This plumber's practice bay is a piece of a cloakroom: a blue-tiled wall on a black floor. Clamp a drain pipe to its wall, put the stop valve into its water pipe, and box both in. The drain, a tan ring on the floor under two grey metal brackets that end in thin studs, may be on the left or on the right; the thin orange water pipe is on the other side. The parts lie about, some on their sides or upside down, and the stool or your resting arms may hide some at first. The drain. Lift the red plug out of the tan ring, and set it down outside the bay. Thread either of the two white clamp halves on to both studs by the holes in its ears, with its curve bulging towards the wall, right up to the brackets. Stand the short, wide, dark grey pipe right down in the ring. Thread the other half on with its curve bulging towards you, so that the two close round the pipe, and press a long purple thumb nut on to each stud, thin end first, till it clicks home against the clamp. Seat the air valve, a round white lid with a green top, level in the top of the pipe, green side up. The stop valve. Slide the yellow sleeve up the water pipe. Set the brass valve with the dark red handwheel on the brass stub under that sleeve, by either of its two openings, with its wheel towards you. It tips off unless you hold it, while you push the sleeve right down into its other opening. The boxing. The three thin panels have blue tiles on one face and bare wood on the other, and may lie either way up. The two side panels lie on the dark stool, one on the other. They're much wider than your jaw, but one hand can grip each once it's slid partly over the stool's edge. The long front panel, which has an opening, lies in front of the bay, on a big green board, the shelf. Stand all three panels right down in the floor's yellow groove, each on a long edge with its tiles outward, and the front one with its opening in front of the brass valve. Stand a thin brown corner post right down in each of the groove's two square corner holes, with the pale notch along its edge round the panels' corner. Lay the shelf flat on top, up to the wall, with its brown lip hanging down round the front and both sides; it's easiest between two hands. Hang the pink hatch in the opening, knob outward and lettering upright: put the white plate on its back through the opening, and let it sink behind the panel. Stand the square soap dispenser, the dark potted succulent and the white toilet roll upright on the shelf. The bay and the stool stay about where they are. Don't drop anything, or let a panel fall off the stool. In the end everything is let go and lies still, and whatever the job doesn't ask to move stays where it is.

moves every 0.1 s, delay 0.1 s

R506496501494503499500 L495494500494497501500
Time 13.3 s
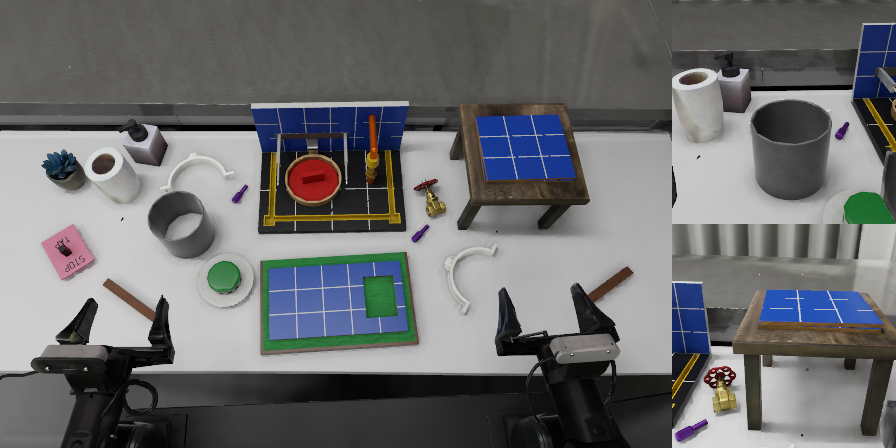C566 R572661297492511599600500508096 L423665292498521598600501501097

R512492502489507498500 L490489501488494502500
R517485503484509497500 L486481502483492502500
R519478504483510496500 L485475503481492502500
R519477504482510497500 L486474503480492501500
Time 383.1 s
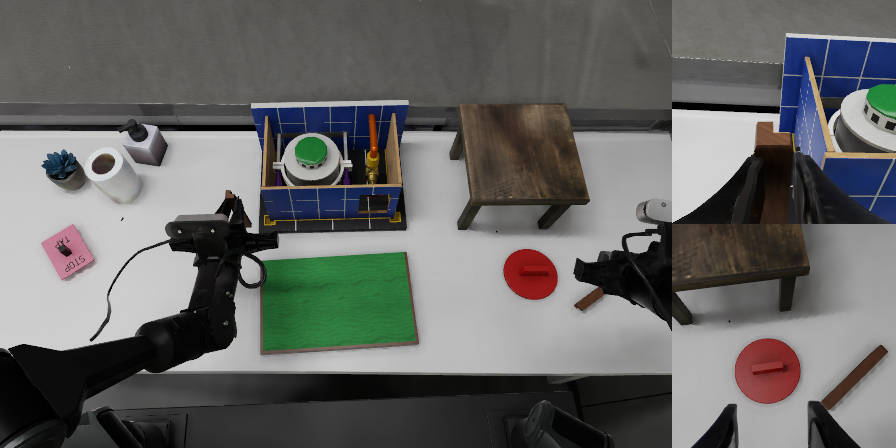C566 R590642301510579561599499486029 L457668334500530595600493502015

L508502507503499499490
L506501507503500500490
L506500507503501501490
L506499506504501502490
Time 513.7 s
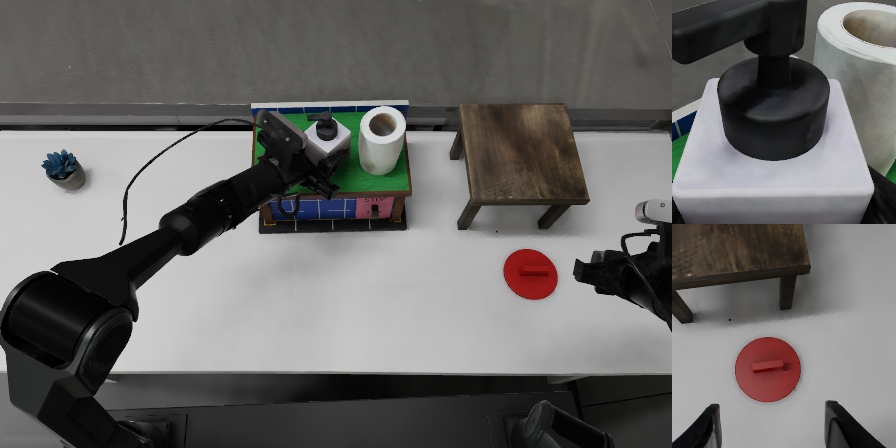C566 R590642300509579560599499486044 L496661357564535568573498432054

L503502505
L503502503
L501502502
hold
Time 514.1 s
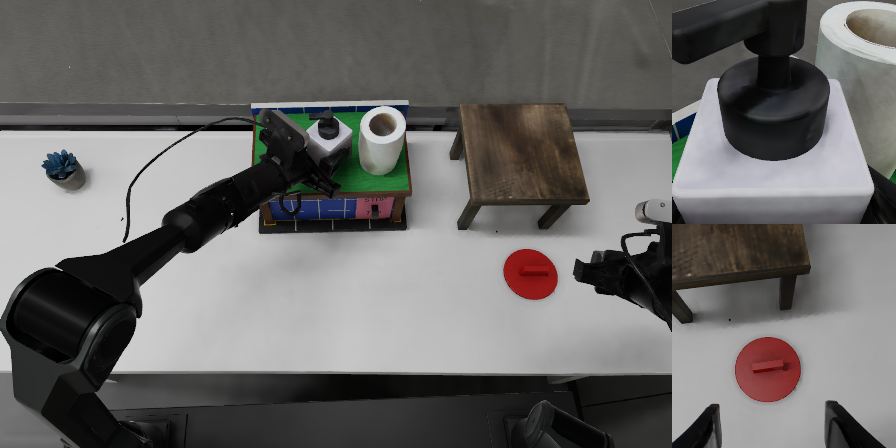C566 R590642300509579560599499486044 L496662358564535568573498432054

hold
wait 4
L500503501
L500505501
L500507501
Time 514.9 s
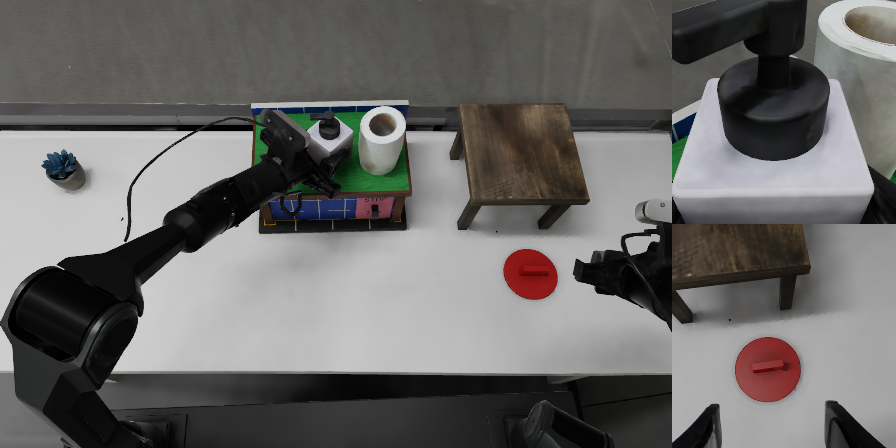C566 R590642300509579560599499486044 L497662359565535568572499431054

L499508501
L499509501
L499509501
L498510500
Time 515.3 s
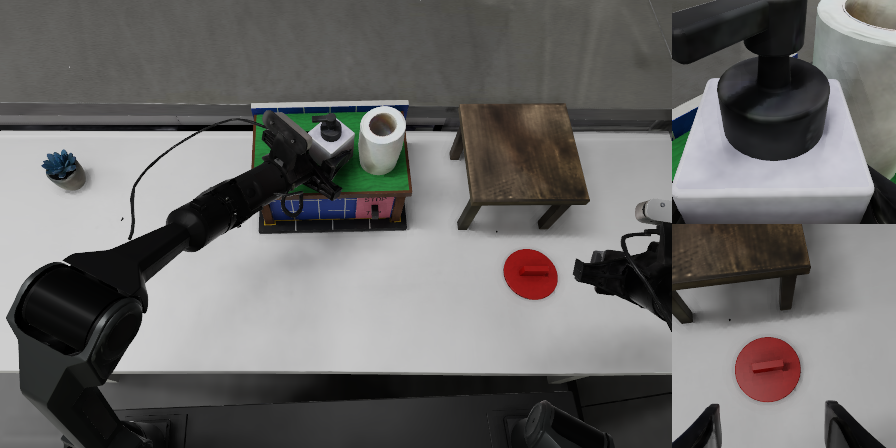C566 R590642300509579560599499486044 L497664359565535568572500431054

L498511500
L498511499
L499511499
L499511499
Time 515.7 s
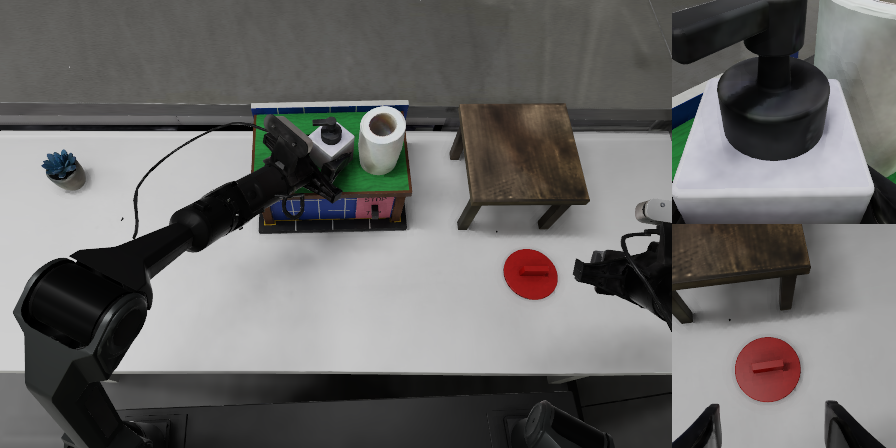C566 R590642300509579560599499486044 L497667359565535567572500431054

L498509500
L498510499
L498513499
L498515498
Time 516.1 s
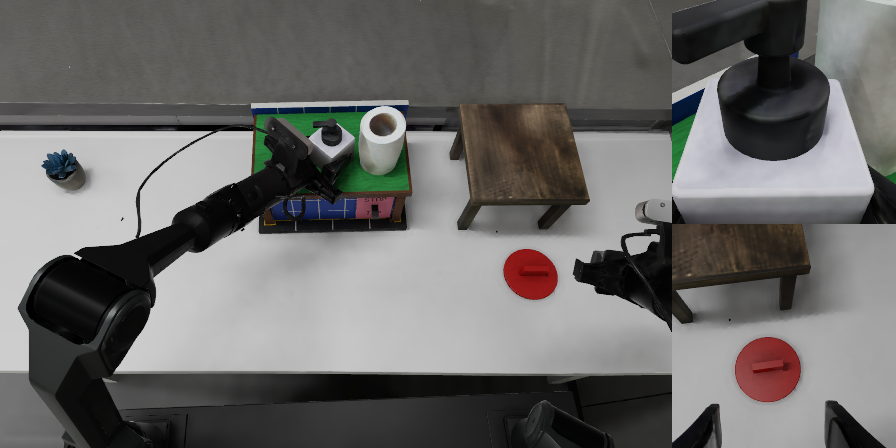C566 R590642300509579560599499486044 L497667359565534568572500430054

L497514498
L497515498497498501490
L496515498497498501490
L496515498497499501490
